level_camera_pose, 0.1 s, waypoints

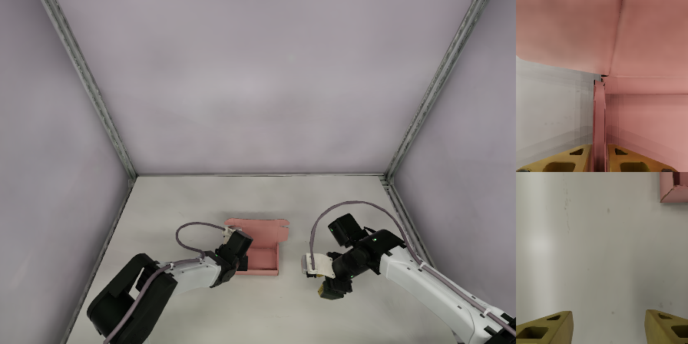R 179 726 288, -41 91 2, 5 1 100, 39. L -74 829 422, 4 79 61, 100 -3 -3, 7. Camera 861, 0 71 70, 100 -1 0
R545682322459591502505501600039 L482707356504579561600497497007

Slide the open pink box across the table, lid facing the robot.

R545682322459591501505501600040 L464707355503580560600500496002
